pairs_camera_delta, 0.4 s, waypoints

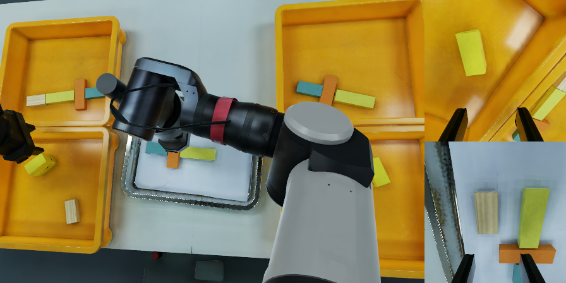R -69 -28 694, 16 16 97, -11 98 -15, 47. L -442 -3 709, 16 16 97, -48 -85 22, 53. Camera 720, -15 -17 -97

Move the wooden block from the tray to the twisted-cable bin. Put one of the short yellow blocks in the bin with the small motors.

R: position x=+30 y=-11 z=+1 rotation rx=-0.2 ry=+0.0 rz=+0.2 grip=+1 | L: position x=-28 y=+50 z=+12 rotation rx=-1.7 ry=-1.6 rz=-6.2 grip=+1
